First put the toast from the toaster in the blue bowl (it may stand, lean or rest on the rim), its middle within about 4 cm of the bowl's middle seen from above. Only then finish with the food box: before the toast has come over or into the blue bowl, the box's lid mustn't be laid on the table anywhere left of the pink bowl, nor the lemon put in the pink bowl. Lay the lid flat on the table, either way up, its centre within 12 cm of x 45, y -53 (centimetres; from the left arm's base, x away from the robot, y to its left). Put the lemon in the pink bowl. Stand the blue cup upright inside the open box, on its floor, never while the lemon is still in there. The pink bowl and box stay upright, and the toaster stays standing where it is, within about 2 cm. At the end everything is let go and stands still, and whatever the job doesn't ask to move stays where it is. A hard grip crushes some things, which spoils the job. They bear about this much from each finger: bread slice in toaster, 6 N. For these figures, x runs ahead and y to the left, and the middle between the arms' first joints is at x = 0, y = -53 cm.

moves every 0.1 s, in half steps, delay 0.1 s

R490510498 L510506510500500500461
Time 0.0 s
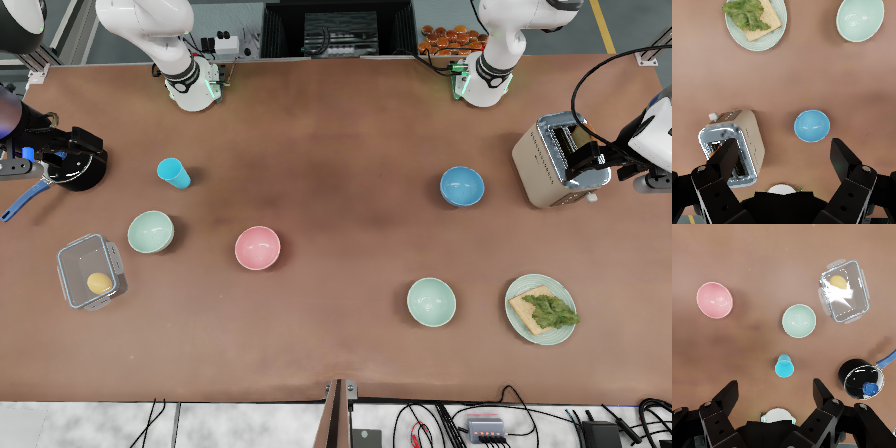C571 R367656340499599513401501489089e363597449 L616651326503600503400503503089e624598441

R480518496500498500500 L520512520500498500461
R454538492498494500500 L544528544500496502462
R432556486496490500500 L564538568498494504477
R402578482494486500500 L588550598496494506492
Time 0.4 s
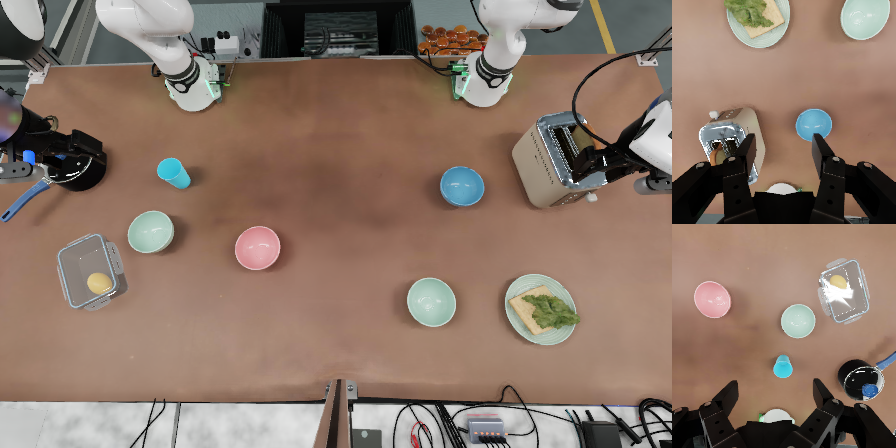C571 R365658339500599513401501488089e363597449 L619653327503600505400503501054e624598443

R386594482494484500500 L602558624494494508500
R376604482494484500500 L606564640494494510500
R374606482494484500500 L604570648492492510500
R374606480494482500500 L600572646492492512500
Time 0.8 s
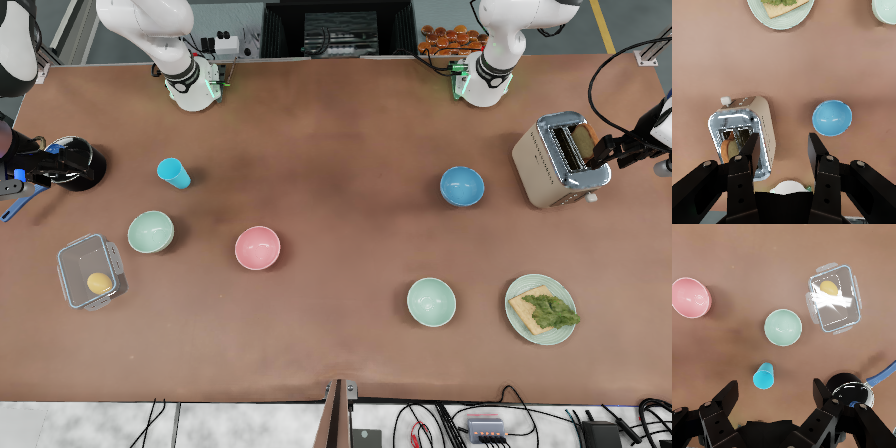C571 R348672336500600510402502482089e360597448 L636661341502600505400503496050e626595457

R374606480494482500500 L596574642492492512500
R376604478494482500500 L594574638492494512500
R376604478494482500500 L592574634490494510500
R378604476494482500500 L594574630490494508500
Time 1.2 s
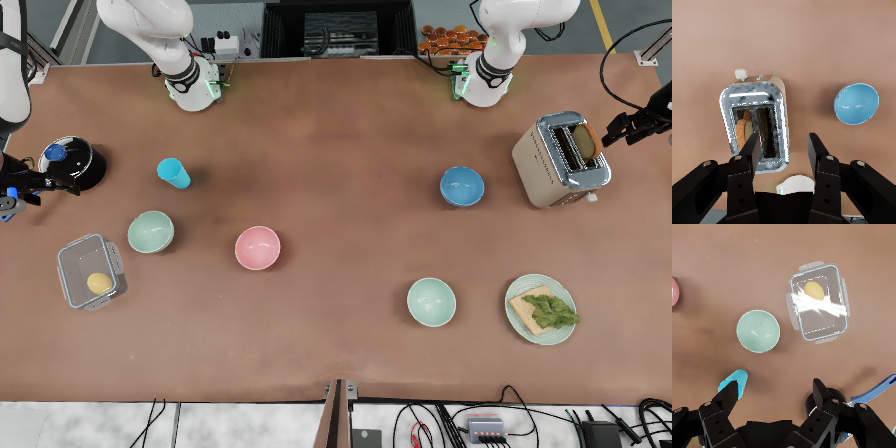C571 R329689333500600507404502473089e357599443 L653672360498600504400498491050e628594474

R378604476494482500500 L596572628490494506500
R388612476494482498500 L592584620492494504500
R396618474494482498500 L586596610492494504500
R416628476494482496500 L562606584492494502500
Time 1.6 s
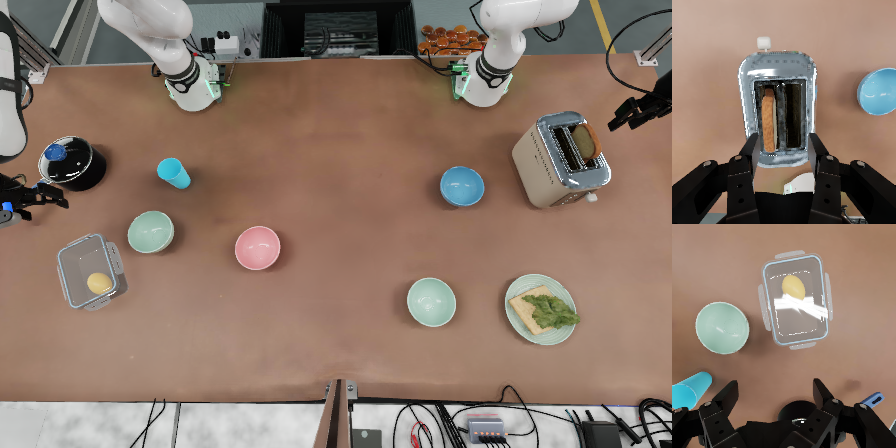C571 R310706330498600505406500465089e352603434 L669684378492600502401493485050e627595485

R432636478494482496500 L542610560494496502500
R456626482494484496500 L518588536
R472612486494486496500 L508566520496500498500
R490580488494490496500 L506536508
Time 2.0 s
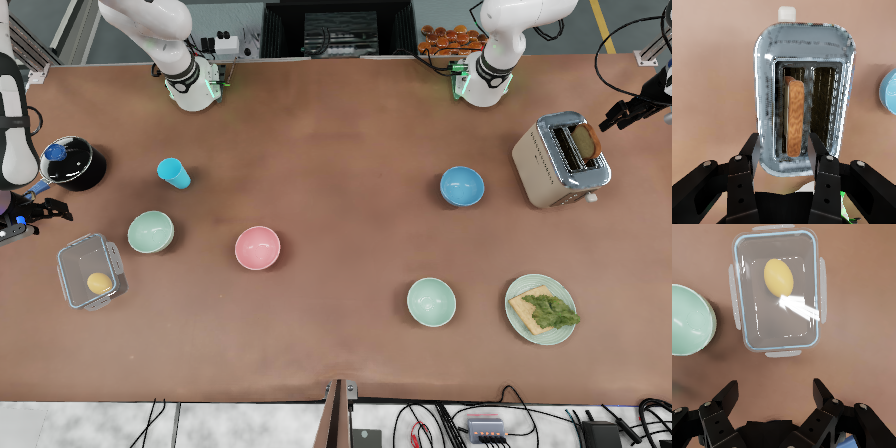C571 R298727328498600503410500457089e347609425 L675700387489599499402489481050e628596488

R500552490494492496500 L508516504
R504522492494494496500 L510506504
R506504494494496496500 L510502504
R506494496494498496500 L510502504
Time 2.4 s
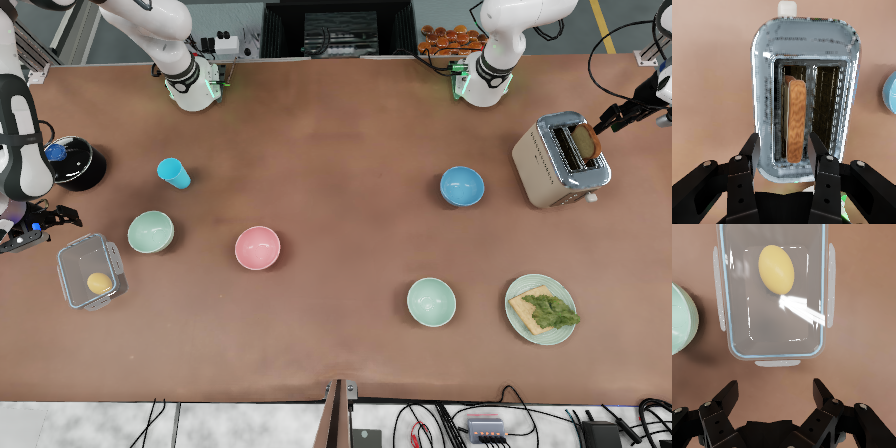C571 R297736328498600503412500453089e345612420 L675703387489599499402489481050e628596488

R506494496494500496500 L510502504
R506494498494500496500 L510504504
R506494498496500496500 L506504504
R506494502 L502502504
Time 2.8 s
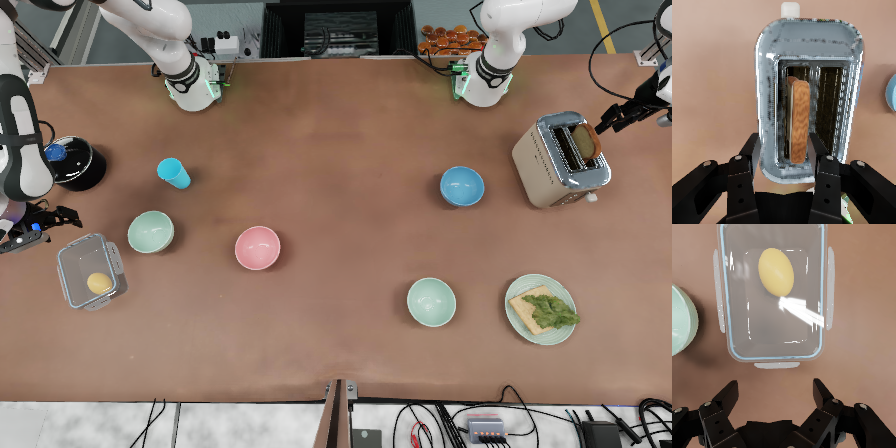C571 R297736327499600501412499453089e345613420 L676703387490599498402490482050e628596488

R504494502
R504494502
R504494504
R504496504
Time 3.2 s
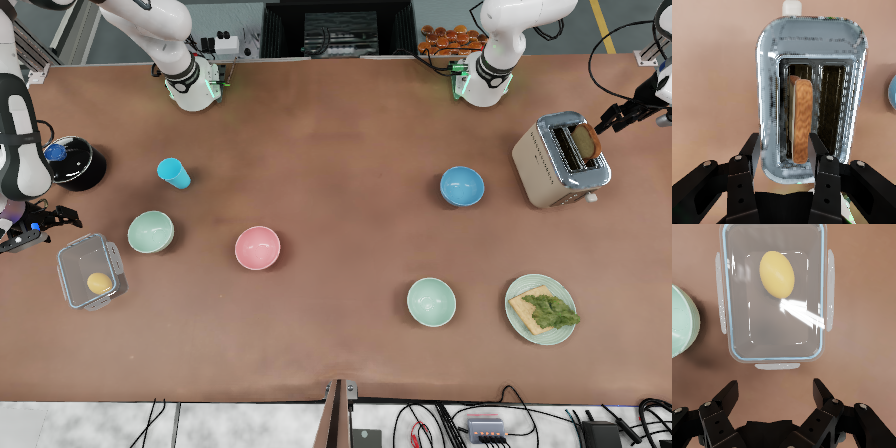C571 R297736327500600501412500453089e344612421 L676703387490600498402490482050e628596488

R502498502
hold
hold
hold
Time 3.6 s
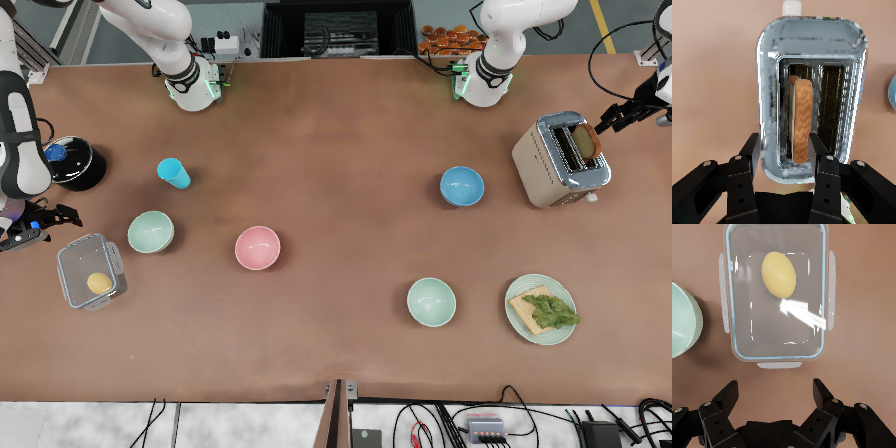C571 R298736327500600500412500453089e345612421 L676703387491600498402490482050e628596488

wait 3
R498514500 L490502496
R496528500 L478506490
R496552500 L474522488
R494572500 L472536488
R492574496 L478546490
R494568492 L482548490
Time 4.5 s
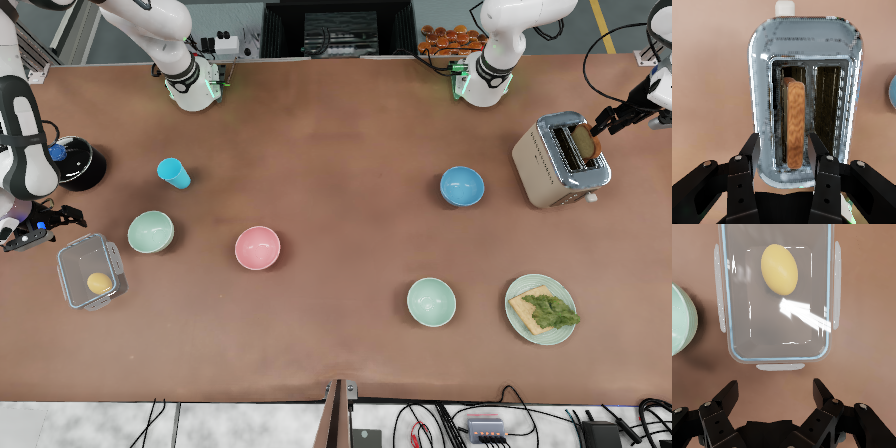C571 R298741328500600500412500453089e344613420 L674705387492600498402492484050e627596488

R496552488 L486544490
R498540484 L490540488
R498530482 L492538488502496504500
R498528480 L492536486502496504500
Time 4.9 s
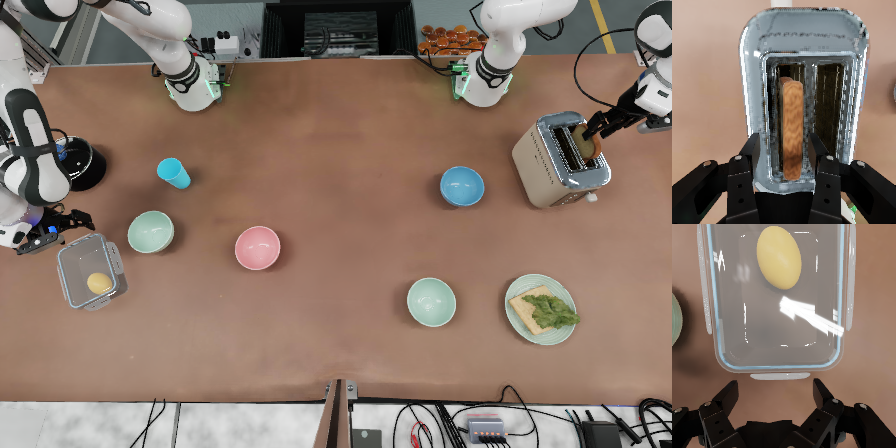C571 R298748328500600501412500453089e343616417 L673711387492600497402492485050e627596487

R496522480 L494528486502496504500
R496518482 L494520486502496504500
R494512482 L494514486502496504500
R494510482 L494510486502496504500
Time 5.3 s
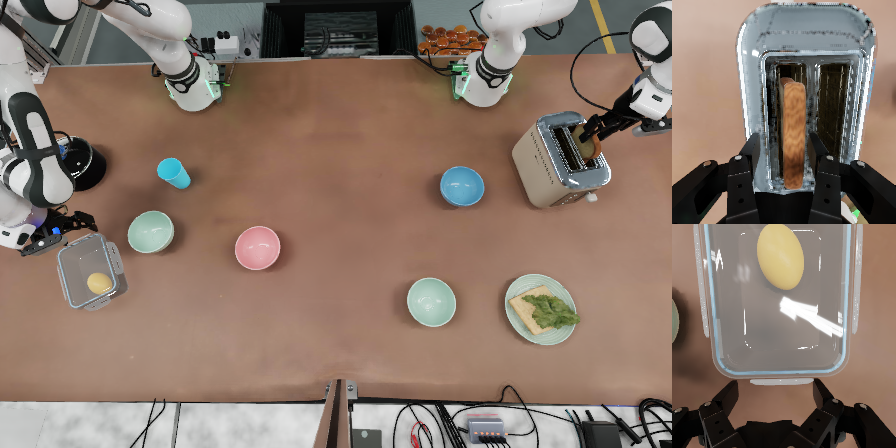C571 R298750328500600500412500453089e343617416 L672713387493600497402492485050e628596486

R492508482 L494510486502496504500
R494508482 L494510486502496504500
R494510484500500498460 L494510486502496504470
R496508490500500498460 L494506488502496504470
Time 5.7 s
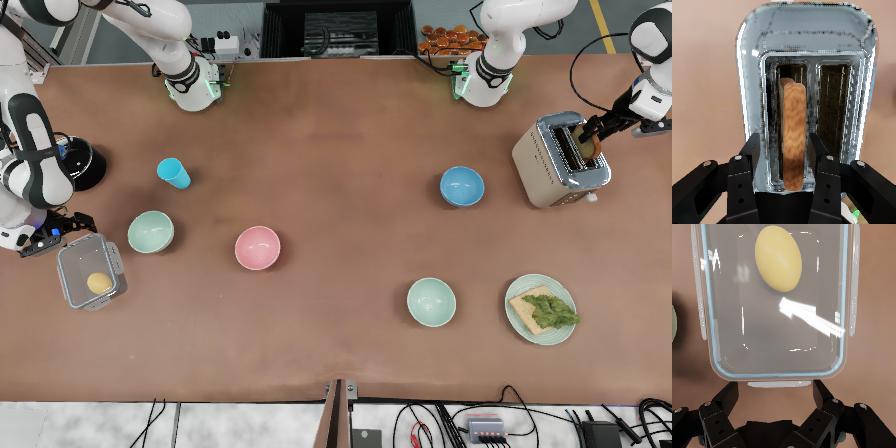C571 R298750327500600500412500453089e343617415 L672714387493600498402492484050e628595485

R496506496500498498460 L496502490502496504471
R498502500502498500460 L500498492500498502486
R500502504502500500460 L504494496
R502502504502500500460 L504494500
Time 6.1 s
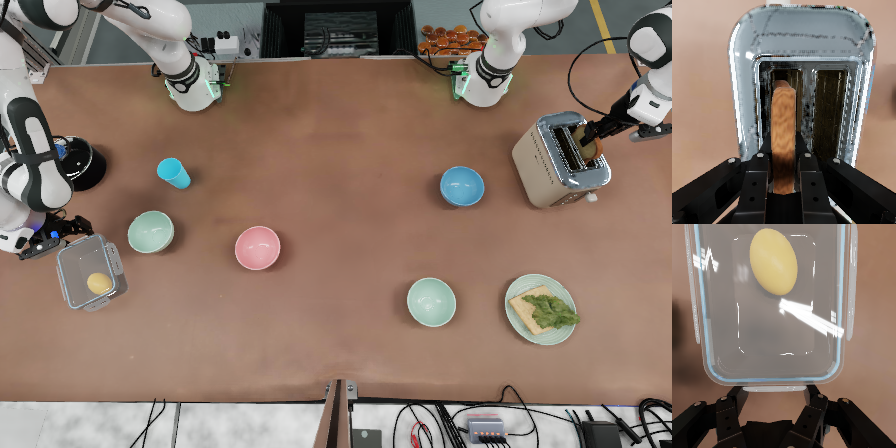C571 R297751325500600499412500453069e342618414 L671715385491600498402491483020e629595483

R502502504502500500460 L504494500
R502502504 L504496502
R502502504 L502496502
R502502504 L502496502
R502502504 L502496502
R502488504 L502482502
R502474504 L502468502
R502454504 L500440504
